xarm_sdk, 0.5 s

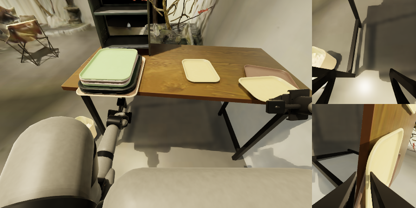R 423 -409 23, 77 7 -63, 63 7 77, 21. L 584 279 -254, 73 14 -67, 1 -98 -19, 89. Base. Camera 63 59 375, 70 0 -71, 0 -100 1
right.set_servo_cartesian([422.8, -408.7, 23.3, 129.4, 0.5, 95.4])
right.set_gripper_position(202)
left.set_servo_cartesian([584.1, 278.5, -254.3, -163.7, -46.0, -11.4])
left.set_gripper_position(844)
base.move(0.0, 0.0, 0.0)

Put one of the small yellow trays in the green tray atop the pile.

right.set_servo_cartesian([428.3, -409.4, 28.0, 128.4, 0.9, 95.2])
right.set_gripper_position(0)
